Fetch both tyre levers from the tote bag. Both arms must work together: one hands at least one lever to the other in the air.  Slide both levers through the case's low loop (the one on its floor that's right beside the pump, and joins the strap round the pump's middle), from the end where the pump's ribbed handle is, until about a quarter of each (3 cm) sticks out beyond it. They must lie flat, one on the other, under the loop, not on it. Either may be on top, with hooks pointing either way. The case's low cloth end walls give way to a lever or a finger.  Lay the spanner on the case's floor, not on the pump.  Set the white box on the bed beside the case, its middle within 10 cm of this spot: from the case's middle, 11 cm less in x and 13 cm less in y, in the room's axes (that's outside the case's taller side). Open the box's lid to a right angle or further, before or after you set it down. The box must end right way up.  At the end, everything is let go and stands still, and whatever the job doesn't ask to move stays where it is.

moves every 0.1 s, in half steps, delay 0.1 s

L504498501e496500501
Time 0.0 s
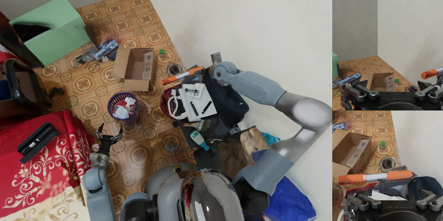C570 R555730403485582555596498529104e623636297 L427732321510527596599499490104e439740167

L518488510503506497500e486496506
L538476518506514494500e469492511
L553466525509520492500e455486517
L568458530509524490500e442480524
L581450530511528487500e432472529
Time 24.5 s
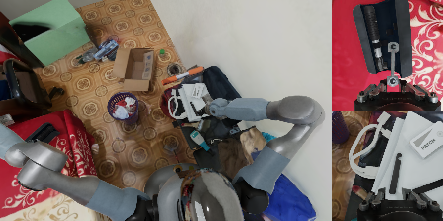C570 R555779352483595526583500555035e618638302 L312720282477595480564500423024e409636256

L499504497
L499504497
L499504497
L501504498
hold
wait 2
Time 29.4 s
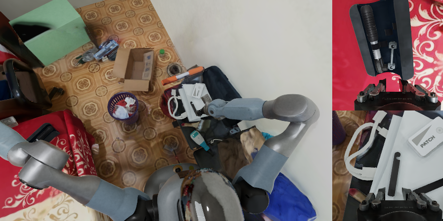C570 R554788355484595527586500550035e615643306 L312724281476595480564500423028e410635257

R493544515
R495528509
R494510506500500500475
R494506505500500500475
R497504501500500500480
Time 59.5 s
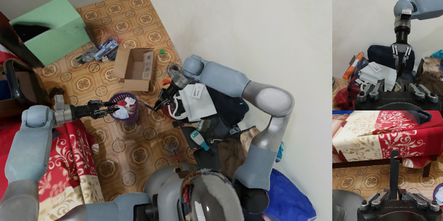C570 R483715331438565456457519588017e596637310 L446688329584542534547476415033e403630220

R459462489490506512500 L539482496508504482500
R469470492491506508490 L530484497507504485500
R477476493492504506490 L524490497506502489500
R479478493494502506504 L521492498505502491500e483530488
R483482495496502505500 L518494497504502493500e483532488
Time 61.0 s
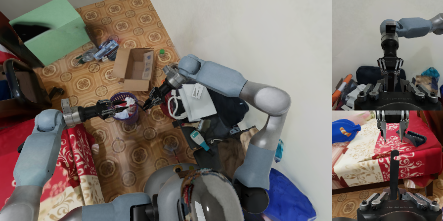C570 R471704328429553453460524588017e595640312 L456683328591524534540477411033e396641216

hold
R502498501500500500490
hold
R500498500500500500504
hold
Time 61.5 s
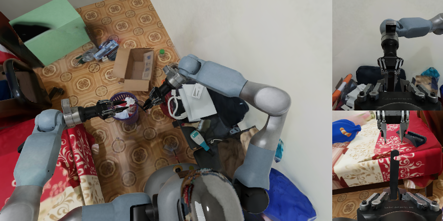C570 R471704329429553453460524588017e595640312 L456683328591524534540476411033e396641216

hold
R500500500500500500490
hold
R500500500500500500504 L517504507497500501500
L530506512
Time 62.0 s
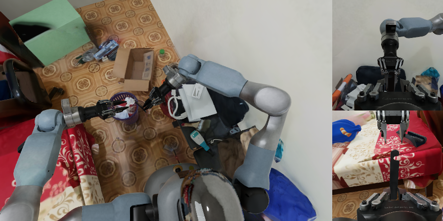C570 R471704328429553453460524588017e595640312 L457683329591525535540476412033e396641216

L527504506
L522506505497502501500
L521506507
L523504507
L519504506
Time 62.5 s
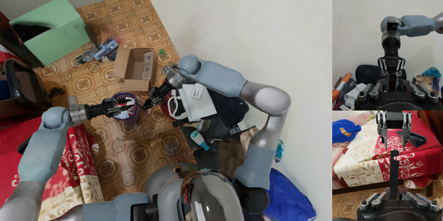C570 R471704328429553453460524588017e595640312 L463685331591526534540475412033e397639219

L518504503
L516504503e498506506
L516502503e498506506
L516502503
L512502502
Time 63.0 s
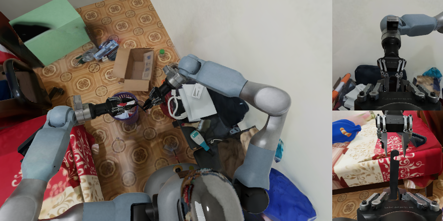C570 R471704328429553453460524588017e595640312 L466686332591526534540475412033e397640221

L506502500498502499477
L504500501500502500477
L502498501500500500484
L500498500500500500494
L500498500500500500494
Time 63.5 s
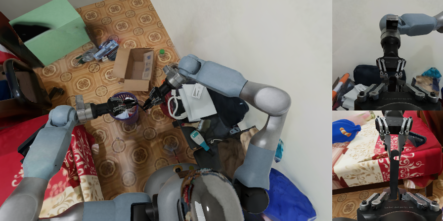C570 R471704329429553454460524588017e595640312 L467686332591526533539474412017e397639222

L500498500500500500494
L500498500500500500504
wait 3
R500500500500500500517
R500500500500500500517
R500500500500500500514
hold
hold
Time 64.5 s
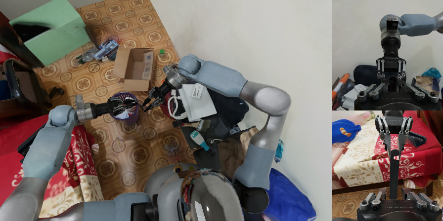C570 R471704329429553454460524588033e595640312 L467686332591526533539475412017e397639221

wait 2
R520506510505496497500
R540512521509494492500
R549530532514492490540 L488504498499500504500
R551544533518490489540 L476506497
R549554530519488487534 L469506499498498506500
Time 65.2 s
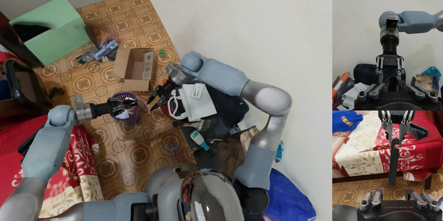C570 R482711334437563454454518587067e595639312 L464687332590528532540475412017e398638222

R528532517511492493516 L481504500
R528530517511492493505 L479522508494498511500
R541544523516488488500 L472544514490496518500
R549552530519488487500 L464556520489496522500
R529532520511494493500 L477538514493498515500
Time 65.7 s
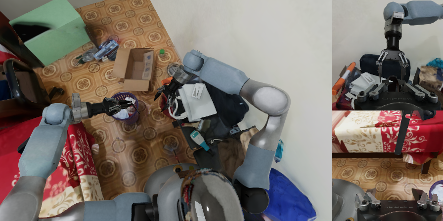C570 R491720339447573458448511585077e594639312 L458694334585541532545475414017e400635224

R531532520511492493500 L475536513493496515500
R542542526516488488500 L469546513490496520500
R549550532517488486500 L459554517486496523500
R529530520511492493500 L474536511491496514500
R531530522511492493500 L472534510493496515500e505494516
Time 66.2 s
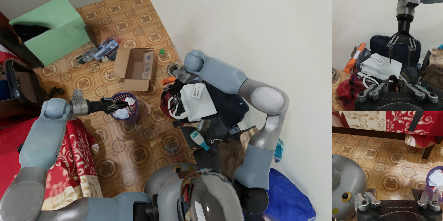C570 R499728344455581462442506581077e593639312 L452702337578554531550476417017e403631230

R542542528516490488500 L462546509490496520500
R550548535519488487500 L456550513489496522500
R529528520511492493500 L472532510493498515500
R531528522511492493500 L468532509493498515500
R542540532516488488500 L457540510490496520500
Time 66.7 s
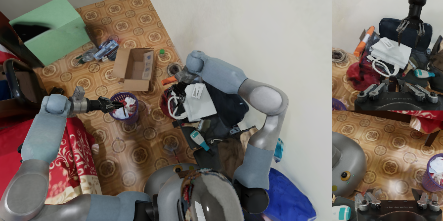C570 R510738351467589470434501575077e592638312 L442713339566570528556478420017e407627236

R550546535519488487500 L451548510488496524500
R529528520511492493500 L468532507493498515500
R531526520511492493500 L467530506493496515500
R542536534516488488500 L454538506490496520500
R549544536517488486500 L448542507488496524500
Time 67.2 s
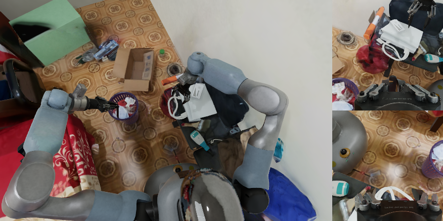C570 R521747359478595480427497568077e591638312 L432721341553582523561482423017e411625242

R529526522511492493500e505508504 L465528504491496514500
R531528522511492493500e509510505 L463526503493496515500
R538534531516488490500 L451532503490496520500
R547540536517488486500 L444536505488496524500
R551540537517488486500 L442536505488496524500
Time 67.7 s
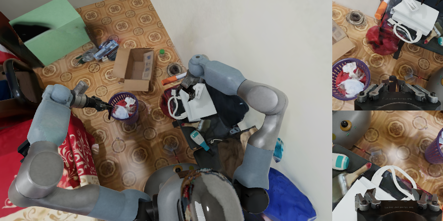C570 R530754367487599490421496561077e591639312 L422727342539590518566486426017e416623249

R549540538519486487500 L438534504488496524500
R549540536519486487500 L439532502488496524500
R547540536517486486500e506512506 L439528502488496526500
R549538538517486486500e508516507 L437528501488496526500
R543536537516486490500 L439524502488496524500
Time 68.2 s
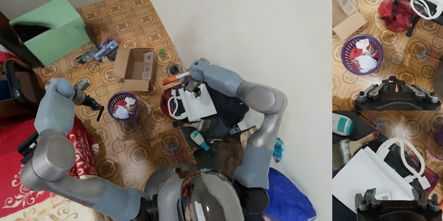C570 R542763378499600506413496550077e591640313 L407734342518598509570493429017e422623258

R544534539516486488500 L437522499488496524500
R550536541519486487500 L435520500488496526500
R547534538519488487500 L439518502488496524500
R544532535516488488500 L433516500488496526500
R542532538517486486500 L427514498487496529500e540516554
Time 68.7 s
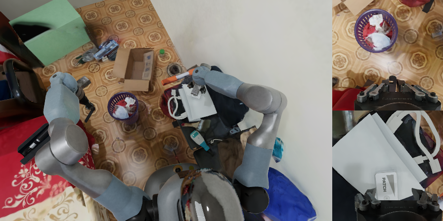C570 R553770389507597524408498538077e592643314 L391738342497600499573502432017e428625268

R533526527512490489500 L444512499489496522500e536514547
R514516509504496495500e511516506 L440508498488496524500
R504504501e516512503 L427506494485494529500
L446504498489496522500
L446502498489498522500
